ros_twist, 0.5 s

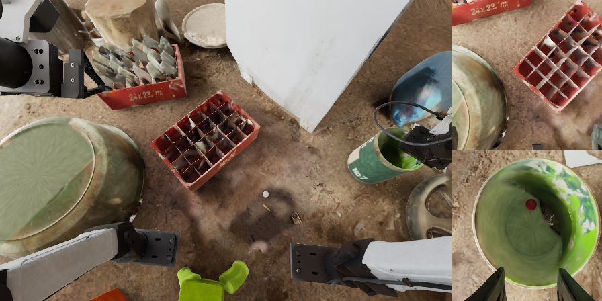R 316 -489 258, 37 -29 -88, -61 -79 1, 39. L 267 297 534, 45 0 -89, 1 -100 0, 98. Camera 55 -2 789, 38 7 -92, 8 -100 -4

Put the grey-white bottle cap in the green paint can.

right_twist: {linear: {x: -0.038, y: 0.110, z: -0.038}, angular: {x: 0.09, y: 0.09, z: -0.05}}
right_gripper: {position: 0.045}
left_twist: {linear: {x: 0.000, y: 0.000, z: 0.000}, angular: {x: 0.00, y: 0.00, z: 0.00}}
left_gripper: {position: 0.098}
